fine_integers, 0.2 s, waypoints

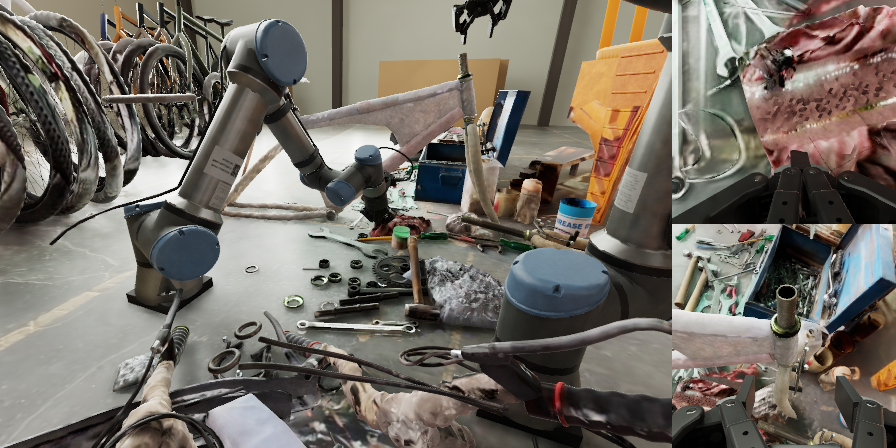R 606 -210 598, 66 5 -75, 33 -92 23, 63. L 564 15 22, 46 -4 -89, -9 -100 0, 0. Camera -500 -259 477, 85 36 -38, 38 -92 0
60575,-21020,59786,27807,6079,10734,6317,56405,1494,2210,30251,-1416,7400,0

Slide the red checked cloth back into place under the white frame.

60591,-21011,59811,27814,6096,10743,6338,56810,571,2136,30265,-1424,7378,0
